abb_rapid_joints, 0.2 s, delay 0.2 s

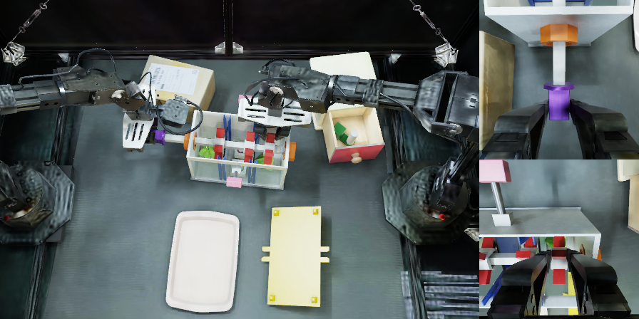R joints -21 9 10 2 71 76, 127 -99 128, -1 0 -100, -12 -99 0, 18. L joints 27 -6 33 -7 53 37, 138 172 108, -1 -20 -98, -99 12 -1, 24. Camera -308 -24 1066, 37 0 -93, 0 -100 0
T_ROB_R: MoveAbsJ [-21.1,8.9,9.7,1.6,70.7,76.4], vmax, fine, tool0;
T_ROB_R: g_MoveTo 17.8;
T_ROB_L: MoveAbsJ [27.2,-5.6,32.6,-6.7,53.1,36.9], vmax, fine, tool0;
T_ROB_L: g_MoveTo 23.9;

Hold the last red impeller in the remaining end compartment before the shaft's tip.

T_ROB_R: MoveAbsJ [-21.1,8.7,9.7,1.7,70.5,76.3], vmax, fine, tool0;
T_ROB_R: g_MoveTo 32.8;
T_ROB_L: MoveAbsJ [26.3,-4.5,31.4,-6.8,52.7,36.1], vmax, fine, tool0;
T_ROB_L: g_MoveTo 20.7;
